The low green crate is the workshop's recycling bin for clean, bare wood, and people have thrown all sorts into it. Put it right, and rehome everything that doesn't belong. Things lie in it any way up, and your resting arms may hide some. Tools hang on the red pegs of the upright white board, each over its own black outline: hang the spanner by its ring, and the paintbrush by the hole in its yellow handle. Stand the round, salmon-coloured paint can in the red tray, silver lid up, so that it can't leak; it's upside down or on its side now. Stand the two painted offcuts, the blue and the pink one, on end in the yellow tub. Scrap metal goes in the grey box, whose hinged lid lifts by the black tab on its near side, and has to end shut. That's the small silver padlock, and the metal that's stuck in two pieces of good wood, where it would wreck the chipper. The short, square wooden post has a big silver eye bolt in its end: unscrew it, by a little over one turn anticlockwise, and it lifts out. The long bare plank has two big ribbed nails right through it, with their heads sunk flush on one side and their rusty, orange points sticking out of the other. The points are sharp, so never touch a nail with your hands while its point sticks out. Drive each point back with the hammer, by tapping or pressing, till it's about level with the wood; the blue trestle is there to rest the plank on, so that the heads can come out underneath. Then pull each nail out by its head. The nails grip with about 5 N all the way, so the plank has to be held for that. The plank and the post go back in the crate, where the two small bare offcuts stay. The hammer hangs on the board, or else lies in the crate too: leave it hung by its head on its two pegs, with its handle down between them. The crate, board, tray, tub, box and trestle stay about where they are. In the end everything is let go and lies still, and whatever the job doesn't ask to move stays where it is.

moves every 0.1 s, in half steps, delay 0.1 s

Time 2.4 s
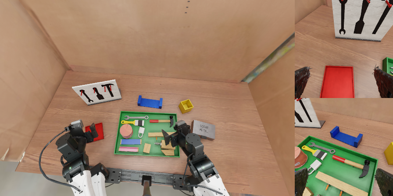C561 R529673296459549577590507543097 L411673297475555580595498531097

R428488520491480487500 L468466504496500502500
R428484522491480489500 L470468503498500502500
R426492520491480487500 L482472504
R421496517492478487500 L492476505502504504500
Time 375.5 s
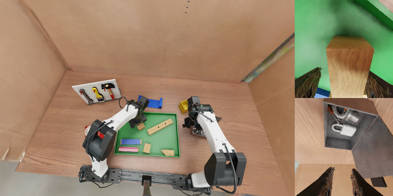C561 R588684303558581497504501600026 L483711314499600495588503547064

R515448545510514549510 L506404521513500494500
R513460541512512553506 L508416521515500494500
R510482539514508555508 L506444517512500497500
R511500543516506557505 L501464512510500499500
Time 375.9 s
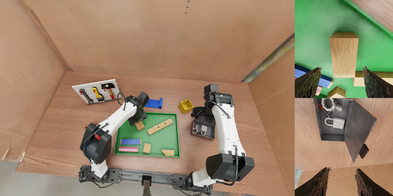C561 R593670308541591499515494599039 L484700315500600497588501547064

R513516549520504556500 L501472510508500499500
R516522555524502554500 L501474510508500499500
R513540547519500548500 L501474510508500497500
R509550543517498542500 L499474510508500497500
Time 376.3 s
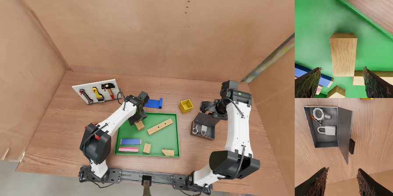C561 R598668313521597509524486596042 L484700315500600498588501547064

R501550530508496533500 L501474510508500497500
R496556519501496526500 L501474508508500497500
R495560511494496521500 L503474508508500497500
R497560506492498519500 L501474508506500497500
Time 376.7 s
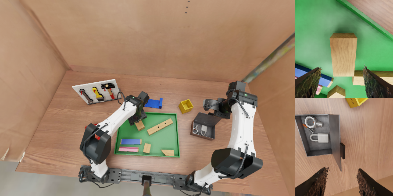C561 R599671317511598516526482595042 L483700315500600498588501547064

R501552506492498515500 L501474508506500499500
R501540506495498513500 L503476508506500499500
R499528506497498510500 L503480510506500499500
R499522506499496510500 L503482510
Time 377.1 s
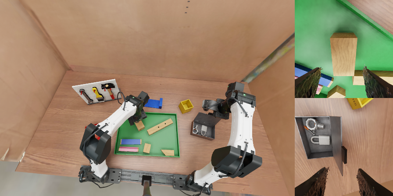C561 R599673317508599514526484595042 L483699315500600497588502547064

R499514506501496508500 L501486510
R497514506501496508500 L501486512
R497514506501498508500 L501486510
R499514506501498508500 L501486508
R499514506501498508500 L501486508
R499514506501498508500 L499486508
R499514506501498508500 L499486508
R499514506501498508500 L501486508
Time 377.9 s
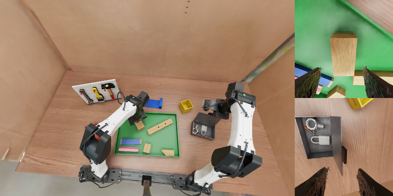C561 R599673317508599514526484595042 L483699315500600497588501547064

R499514506501498508500 L501486508
R500514504499498506500 L501486508
R500514502 L501486508
R500514502 L499486508
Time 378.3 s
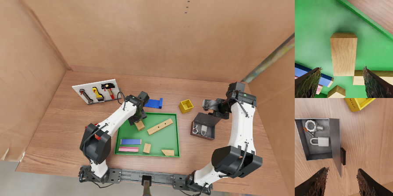C561 R598673317506599516525483595042 L483699315500600497588502547064

R500514502 L501486508
R502514502 L501488508
R502514500 L501488508
R502510500 L501488506
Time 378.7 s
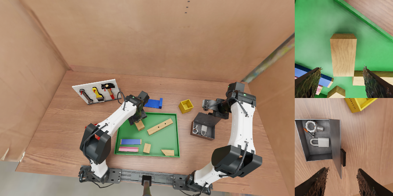C561 R598674318505599515525484595042 L483699316499600498588501547064

R502506500 L503488506
R502506500 L503488506
R502506500 L503488506
R502506500 L501490506
R502506500 L501490506
R500506500 L500490504
R500506500 L500490504
R500506500 L500492504
R500506500 L502492504
R500506500 L502492502
R500504500 L500492502
L500492504
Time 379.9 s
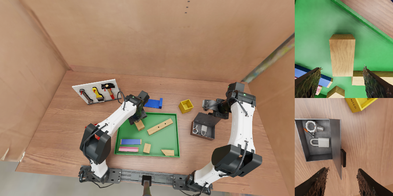C561 R598674318505599515525484596042 L484699316500600499588501547064

L500492504
L500492504
L500492504
R502516502 L500492502
R503530506498500502500 L500494502
R502546504494500503500 L500494500
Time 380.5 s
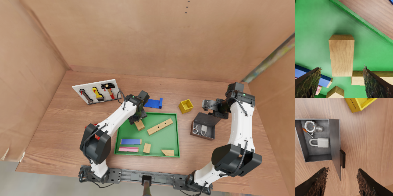C561 R599676318505599515525484596042 L484698316500600499588501547064

R502554502492500505500 L500494500
R499540488496500502500 L500494500
R495518474502500500500 L500494500
R489498457514500496500 L500494500
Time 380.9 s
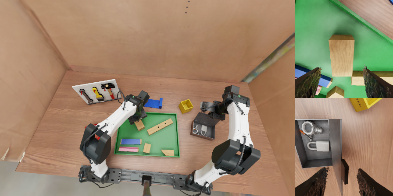C561 R599685318503599511526489596042 L484698316500600499588501547064

R484474445525500493500 L500494500
R481462438535500490492 L500494500
R479470434537498490492 L500496502
R477490434537498490490
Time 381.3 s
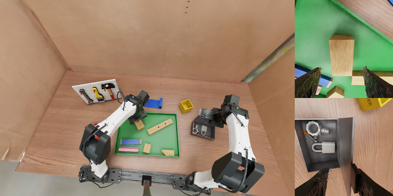C561 R597687310506597523526476594037 L484698316500600500588500547064

R477502434535498490493
R477514438533498490493
R479520442533498492500
R480528450535496492500
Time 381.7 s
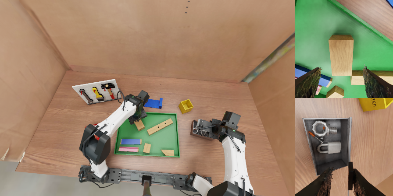C561 R594690299512590542524456587027 L484698317500600500588500547064

R481532456535496492500
R482534466535496490500
R485534475533496490500
R488532483529496493500
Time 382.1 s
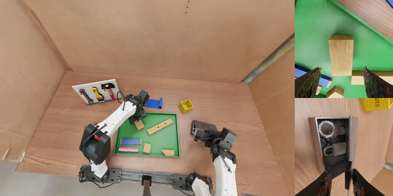C561 R592697293517578560521438576026 L484698317500600500588500547064

R490530485524498495500
R491530489518498496500
R493530491512498497500
R495526491508500499500
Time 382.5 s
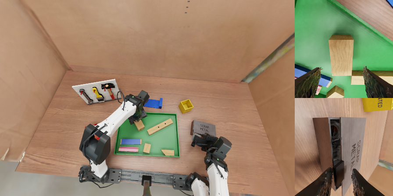C561 R592704290519570569518428567026 L484698317500600500588500547064

R495524491
R492518487500500502505
R492510483498500502505
R492502485
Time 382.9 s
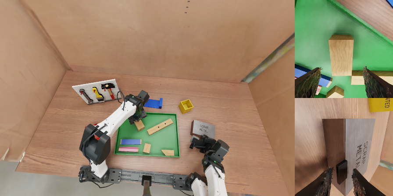C561 R591709288519569570518428567029 L484698317500600500588500547064

R492498485500498500500
R495496489
R497492490
R497488488504500496500
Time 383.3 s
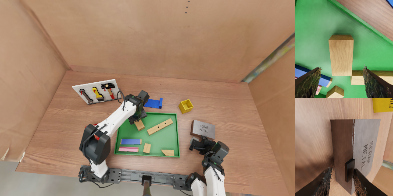C561 R590710286518571568519429568030 L484698317500600500588500547064

R497490492
R500494498
hold
hold
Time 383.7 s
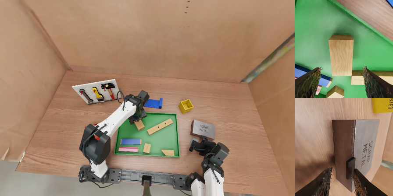C561 R589709285518570569518429568030 L484698317500600500588500547064

R502496500
R502496500
R502496500
R502494500
R502494500
R502494500
R502496500
R502496500
hold
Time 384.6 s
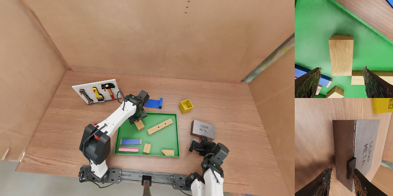C561 R589709285518570569518428567030 L484698317500600500588500547064

R502496500
R502496500
hold
hold
hold
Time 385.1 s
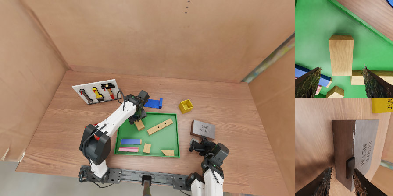C561 R589709285518569570518428567030 L484698317500600500588500547064

hold
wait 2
R499488490498500502500 L505504487496512502500
R496474480 L507508475494524505500
R494450479504500504500 L511504469495538507500
